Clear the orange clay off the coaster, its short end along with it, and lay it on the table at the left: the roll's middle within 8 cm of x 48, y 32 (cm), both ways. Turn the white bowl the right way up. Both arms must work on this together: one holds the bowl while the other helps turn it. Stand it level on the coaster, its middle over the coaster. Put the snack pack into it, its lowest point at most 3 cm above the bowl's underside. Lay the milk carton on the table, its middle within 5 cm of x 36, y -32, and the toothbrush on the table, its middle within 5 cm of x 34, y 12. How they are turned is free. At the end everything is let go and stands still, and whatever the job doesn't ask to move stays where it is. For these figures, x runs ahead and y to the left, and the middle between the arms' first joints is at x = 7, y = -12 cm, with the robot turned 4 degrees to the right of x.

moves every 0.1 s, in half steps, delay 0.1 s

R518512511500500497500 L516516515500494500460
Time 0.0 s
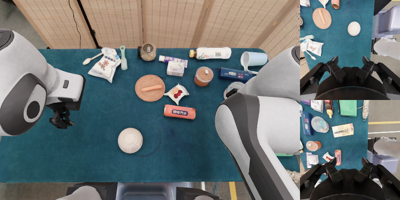C569 R562641281498600497492496400085e554553167 L437641290500600497495497400085e429554175

R535522524500502493500 L531530529500490500460
R570544545498502487500 L560560558500480500461
R601566563497504482500 L587588578498472501477
R622586579493506480500 L606612594496466501492
R632596589490506480500 L615622602493466500500
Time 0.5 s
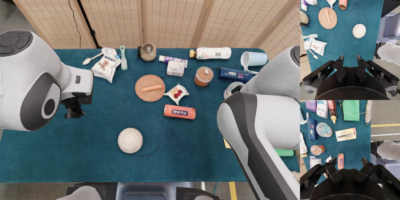C569 R572646288506600500490500400085e554551175 L445648299499600501507501400044e432551186

R634596595490506480500 L618624610493464498500
R634596598490506480500 L618620614493464498500
R632594599492506479500 L618618617494464495500
R632592599491506477500 L617618615495464496500
R631590597492508476500 L614616615496464498500
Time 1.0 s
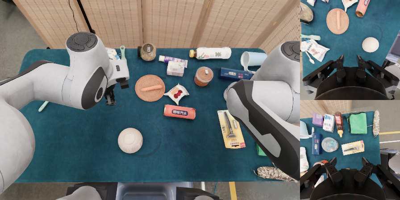C569 R596662303519598497488499401085e558547202 L466668317500600500529500404044e437547217

R631590597495508476500 L612618616496464501500
R632592599496508478500 L612618616497464500500
R634594598496508478500 L614620618497464500500
R634594598496508478500 L611618614498466501500
R635594599495508476500 L606616614498466501500
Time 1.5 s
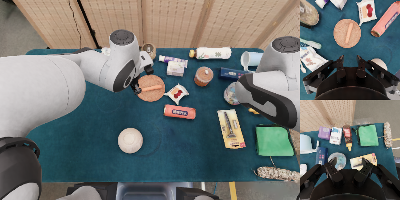C569 R619676319532594494484499401085e567553229 L486687335501600499551499414044e443556247

R631592597498508477500 L585598596500472503500
R627590595498508477500 L568582582501476502500
R606576581499506481500 L539554556502486503500
R587564568500506483500 L517530537502492503500
R556542546501504487500 L504512522
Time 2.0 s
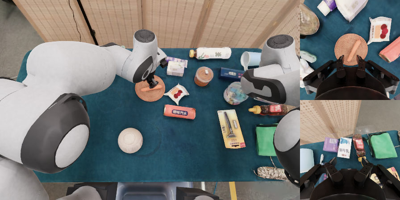C569 R639690333542590490481499402085e574564249 L498701347502600499562498422044e449569264

R533522528501502492500 L498504514
R517510517501502494500 L499504508
R512502509 L498506504
R509502506 L500506503
R508506501 L501506502
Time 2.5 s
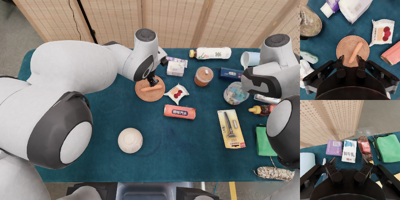C569 R642692336544589491480500402085e576569254 L498700349501600500563499422044e450570265

R507506500 L501506502
R506508501 L501506502
R506506501 L500504500
R504504502
hold
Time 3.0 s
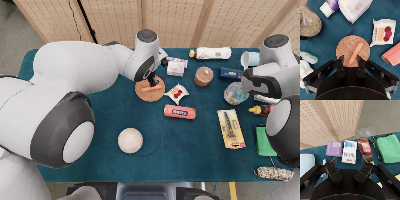C569 R643693336545589490479500402085e576569254 L498701349500600500563500422044e451570265

hold
hold
hold
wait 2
R494516499502504509500 L502498496500510500500
R491534502505506516500 L505500494500520500500
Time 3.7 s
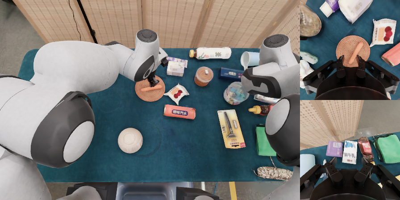C569 R643693337546588490479500402085e577570255 L498701349500600500563500422044e451571265

R486558505507512530500 L513500488500536500500
R484574512511514539500 L520500483499552498500
R491576514510510537500 L523502481499558498500
R499568516510506530500 L522502479499562498500
R503558515507502520500 L516504481498552497500
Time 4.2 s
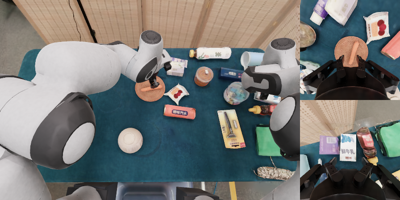C569 R642704336530595490470499405085e581574257 L502701347499600501539501408044e451571265

R502550513507498512500 L510504483498542497500
R501540512505498511500 L502504489498528497500
R500534510504496509500 L496504491498518497500
R500522510504496509500 L494518492498510497500
R499512513506496508500 L495534494498506497500
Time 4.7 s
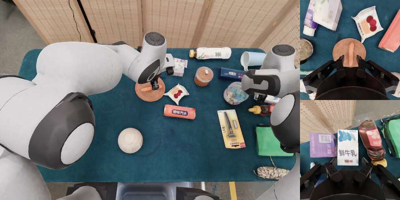C569 R643711336528596490469499405085e585579259 L503701346499600500523501403044e451571266

R498504511506496508500 L497542492498506497500
R498502511506496508500 L499544496499506496500
R497500510505496506500 L500540500502504496500
R497502510503496508500 L501536504502504496500
R496502508503496508500 L499522506
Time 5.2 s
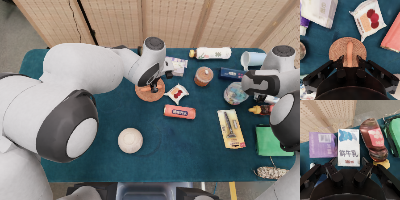C569 R643712337526596491470499405085e586579260 L503709344498600498522499402044e451573268

R496502505 L502512506
L503504508502502496460
L503500508504502495460
L503502508504502495460
L502502506502502496473
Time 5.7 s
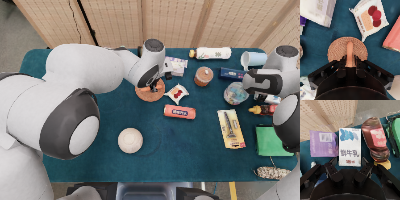C569 R643712337524597492471500404085e587579259 L503709345499600499522499402012e452574269

L500504503502502496488
L498504501500502497488
L498504501500502497488
L499504498
L494478495
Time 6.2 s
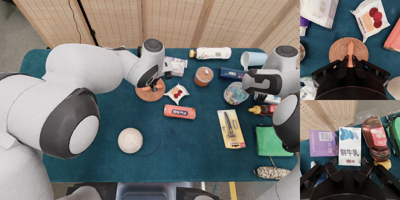C569 R643712337524597492471500404085e587580259 L503709346500600500521500402013e451574269

L488450491
L441442474
L395434455
L350440434
L325448417498494501490
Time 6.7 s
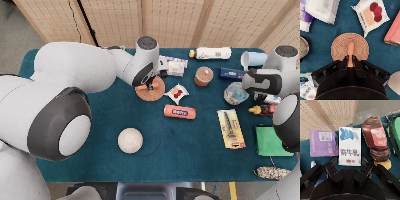C569 R643712337524597492471500404085e587580259 L493705345500600500520500402013e446570265

L317458409498494501490
L320464406500494500490
L325470407
L328472411500494500490
L329474412500494500490
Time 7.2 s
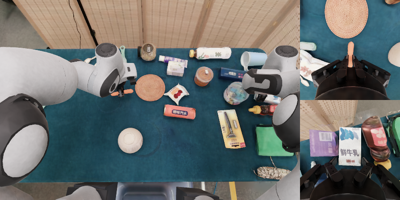C569 R643712337524597492471500404085e587580259 L458703333500600499521500402013e435559255

L331474415500494500490
L334474419502494499490
L335476420502494499490
L336476422502494499490
L337478423502494499490
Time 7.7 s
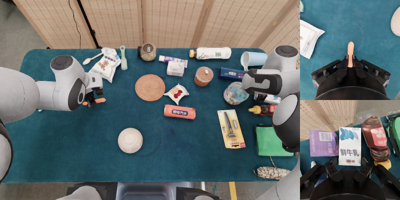C569 R643712337524597492471500404085e586580259 L424702321500600499523499403013e426554245

L340480427502494499490
L344480429502494499490
L369490440
L395498448
L444516467
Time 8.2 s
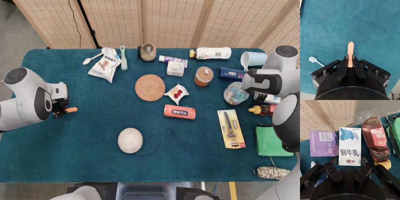C569 R643712337524597492471500404085e586580259 L392703309499600499524499403013e419553241

L483532483
L508542494
L514548499
L514536502
L512522503
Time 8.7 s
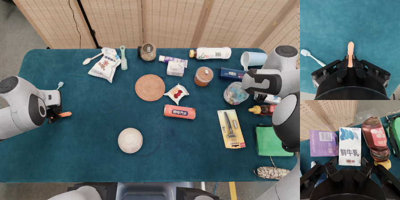C569 R643712337524597492471500404085e586580259 L389709306500600500525500403013e416555244

L509508506
L509498508
L507496510
L507496510
L506496508
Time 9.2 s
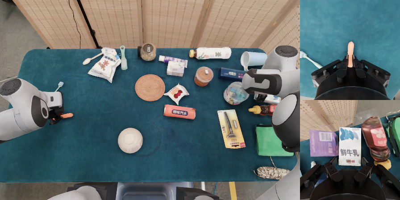C569 R643712337524597492471500404085e586580259 L389710306500600500525500403013e415556245

L505496506
L501498502
hold
L496500495
L498500494
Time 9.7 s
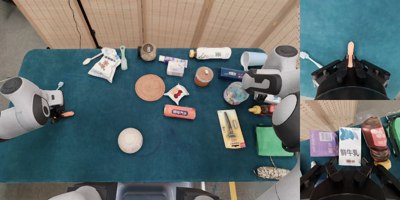C569 R643712337524597492471500404085e586580259 L390710307500600500526500403013e416556246

L499500496
hold
hold
hold
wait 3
R500500500500502500460 L500498500500500500524
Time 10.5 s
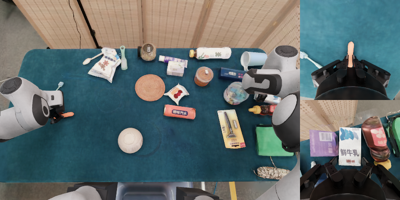C569 R643712337524597492471500404085e586580259 L390710307500600500526499403013e416556246

R500500500500502500460 L500498500500500500524
R500500500499500498460 L500498500500500500524
R502500499499500498460 L500498500500500500513
R502500499499500498460 L502474499
R502500499499500498460 L506450498
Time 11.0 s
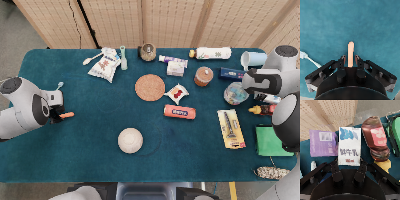C569 R643712337524597492471500404061e586579259 L390710307500600499526499403036e417555244

R502500499500500500460 L549436489500482503528
L589430479498464504528
R497486500 L636438465498448507526
R493472500 L662450453496442508513
R487456502 L669458443494438509500
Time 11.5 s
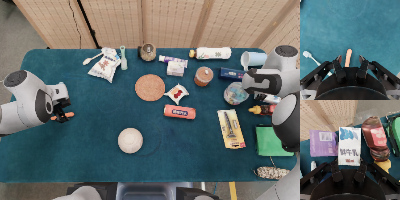C569 R643712337524597492471500404060e586579259 L405701306500600497546497411064e424551237

R481440504 L665464441495436511500
R472418508 L655466438494436512500
R463402510 L649466440495436511500
R460402507 L647466437495436511500
R460410502 L646468435497436510500
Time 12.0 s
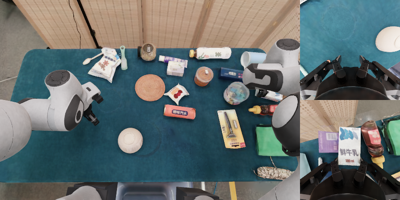C569 R640702340525596492471499404060e583575257 L439695298499600490578495437064e434547225

R468436494 L644468429497436510500
R476462488 L639470425497434510500
R484480485 L629472423497436510500
R488488487 L620474424497436512500
R489488488 L591478435498446511500
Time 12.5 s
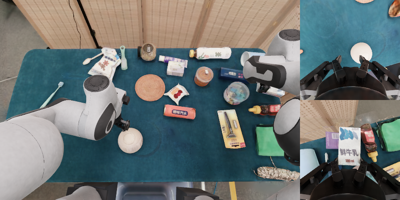C569 R637696340525596492471499404060e581571254 L469690285499599485596496473064e440546216

R491486492 L568482450499456508500
R492484493 L534486472502472506500
R494486495 L509492488502484503500
R496490495 L494494499502490503500
R499496496 L490496500502492503500
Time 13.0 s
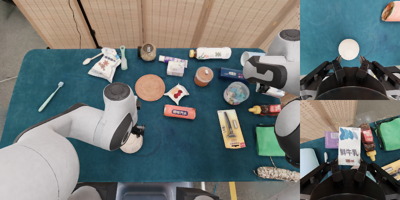C569 R635694340525597492471500404060e580570253 L478689279500599483599498488064e441546211

L490496500502492503500
R502504499 L490496500502494503500
R503504500 L490496500502496503500
R502504503 L490496500
R501502504 L490498500
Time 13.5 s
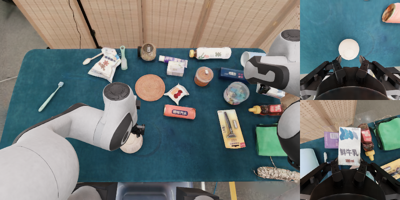C569 R635694339524597492470500404060e580569252 L478688279500599483600499491064e441546211

R501502504 L492500499
R501502504 L493502498
R502502503 L496504498
R504502505
R502502503
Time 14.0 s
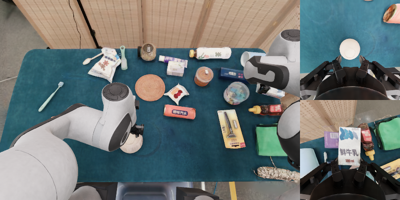C569 R635694339524597492471500404060e580569252 L477688279499599484600500492064e441546210

R504502505
R504502505
R504502505
R504502505
R502502503
R502504503
R502504503
R501504502
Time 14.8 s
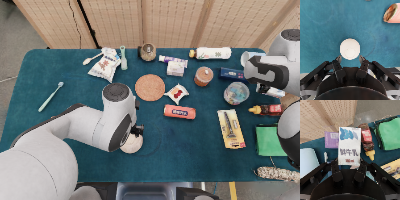C569 R635694339524597493471500404060e580569253 L477688279499599484600500491064e441546210

hold
hold
hold
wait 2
R479490488499506498490 L499520498
R458480476499510498490 L496540495
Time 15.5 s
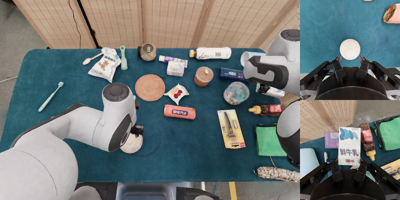C569 R635694340524597492471500404060e580569252 L477688279499599485600500491064e442546211

R416466453499520498490 L497552492
R380450432502528499490 L501560487
R351440408502534499490 L505558489
R336436392502536499490 L506552491
R332446383500536500490 L508536494
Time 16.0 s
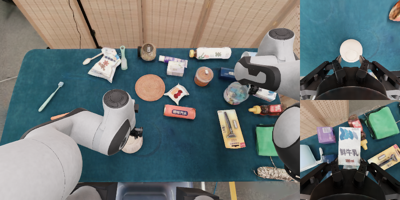C569 R618690334523597488456500410060e573563247 L476696278498599486600501491064e442547216

R331460378500536500490 L508524497
R332474380501536502490 L506514498
R336484382501536502490 L506508501
R338488383501536502490 L506506501
R340488384503536500490 L506506501
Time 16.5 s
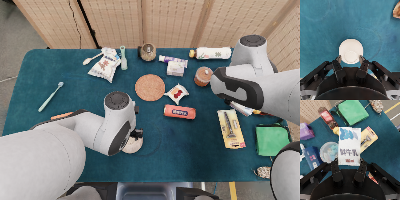C569 R587686317520596483437499422060e562554234 L476698277498599485600500491064e442547220

R342496386503538500490 L506506501
R343502387502538499490 L506506501
R350522390502538499490 L506506501
R358540394502538499490 L505504504
R371560401502538499490 L505500504
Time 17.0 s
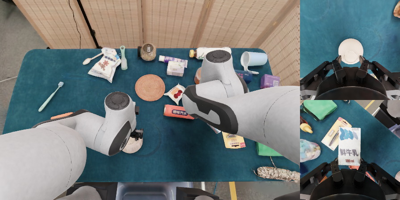C569 R557690301516596479421500438060e556550227 L476699277499599484600500491064e443547221

R381576412503536500490 L502500503
R408580429503530500490
R433584445501524502490
R462578466501516502490
R482572479501510502490
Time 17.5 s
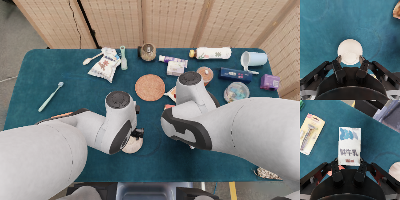C569 R540702289513597477412501452060e552552230 L477699278499599484600500491064e443547222

R493562488501506502490
R500554490
R502536493
R504522495
R503510498
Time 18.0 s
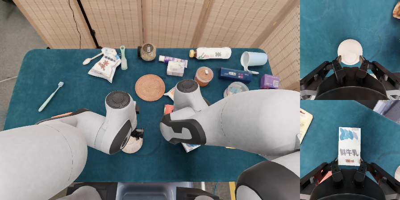C569 R539711288511597476411498454060e552555237 L477699278499599484600500491064e443547222

R502504499
R502504499
R502504496
R501504494
R501504494
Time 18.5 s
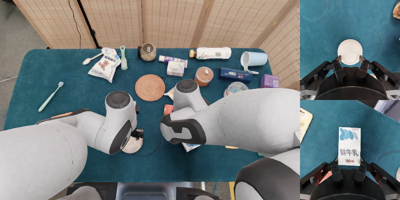C569 R539711288512597477411500454060e552555238 L477699278499599484600500491064e443547222

R501504492
R501504492
R501502494
hold
hold
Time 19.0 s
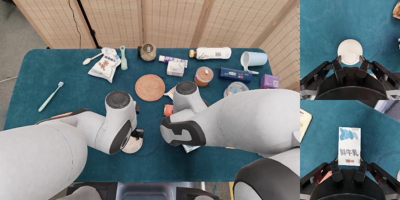C569 R539712287512597477411500454060e551555238 L477699278499599484600500491064e443547222

hold
hold
R501498502500500500517 L499498498500500500460
R501498502500500500517 L499498498500500500460
R501498502500500500517 L499498498500500500460
R501498502500500500513 L499498498500500500460
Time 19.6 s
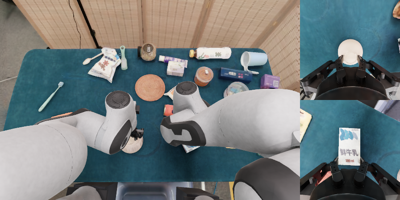C569 R539712287512597477411500454077e551555238 L477699278499599484600500491049e443547222

R498474507 L499498498500500500460
R495448514 L499500498500500500460
R486418525507494512500 L500474503
R475394531512488526500 L498450507
R468388534520476545500 L496426518501500492490
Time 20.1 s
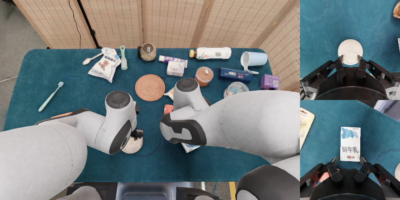C569 R537705292508598481412498453077e552553233 L476698277498598483600501491049e442547219

R470390530526470555500 L501410532503500483490
R475400526529466560500 L502410540504500462490
R477410527533464562500 L504418539505502446490
R470420530536464563463 L504432539504502435490
R460424534536464563463 L501442539504504430490
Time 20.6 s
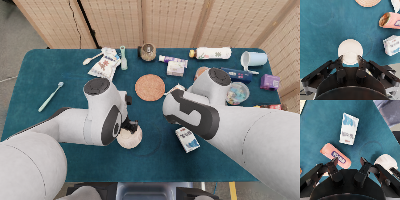C569 R529687301472596497428477435076e553548219 L474684284519597483598479493049e438546210

R452432533535464564464 L501448539504502430490
R444434536534462567479 L504448542504502428490
R436436542535462568495 L508444551504502428490
R434438548535464568500 L508444558504502428490
R430446554535466568500 L504448566504502428490
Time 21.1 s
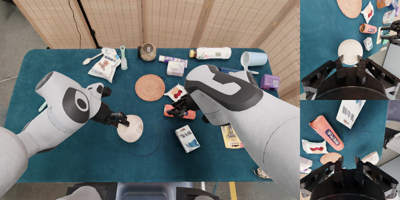C569 R520675305436576504457468416040e555548218 L472675288559579484579439493049e432546211

R428454560536466570500 L500454572504500428490
R429462565536466570500 L497462577504500428490
R428464568538466572500 L494466579504500428490
R429464572538468572500 L492468580504500428490
R428462575539468573500 L490468582504498428490
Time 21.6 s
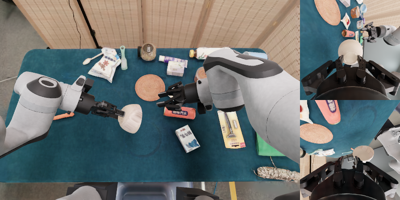C569 R506665312410543498490474404040e557552231 L471664295588545483545411492049e428548225

R430462574538470572500 L488472581502498429490
R432460572538472572500 L486472579504498430490
R441466565532478561500 L489482573505498442490
R454470559528484552500 L490488564506498454490
R472476546520492537500 L493498552506496471490
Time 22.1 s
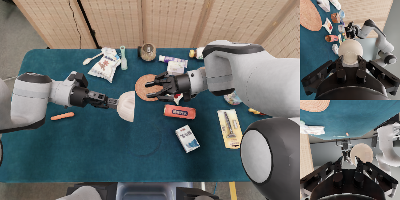C569 R495660319402510483516491402040e559562249 L469657303598509483508400494049e425554245

R484476536515498527500 L498500541507496482490
R496476528511504519500 L501498532507496490490
R499476523512506516500 L501496529508496491490
R500476520511506515500 L502496526507496492490
R499476518511506515500 L502498526507494492490
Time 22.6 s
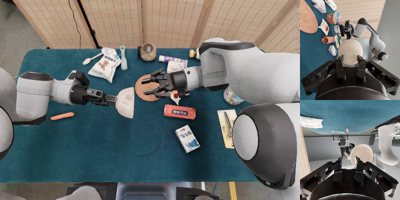C569 R493660322402504481518496402040e560567255 L468657306598504483502400494049e424558252

R499482516508504511500 L501502522505496494490
R500492510505502506500 L501506514504498495490
R500498507 L500506507
R498504504 L501504504
R497504502
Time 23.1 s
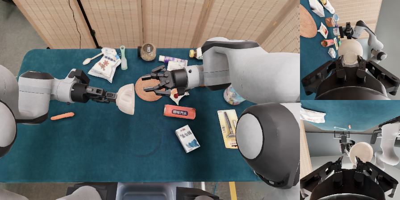C569 R493657324401500483517500401040e561567255 L468657309599501485500400491049e423559253

R497504500
L499496498
L500496497
L500496497
L500496497
L500496497
L500496497
L500496497
R484498495 L500496497
R467498492 L500496497
R452498488 L500496497
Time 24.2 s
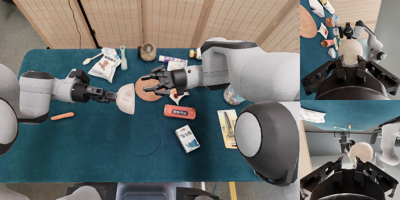C569 R492657324401499483517500401040e561568256 L468657309599501484499400491049e423559254

R443502487 L500496497
R446506487 L500498497
R453510487498502494500
R462510488498504494500
R468510491498504494500 L499500496
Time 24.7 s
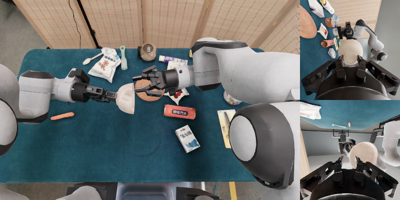C569 R483657323402498481519500402040e558568256 L468657309599501484499400491049e423559254

R480508493498504494500 L499502496
R488508494499504496500 L500502497
R494506495501504494500
R496506495501504494500
R496508495501504494460
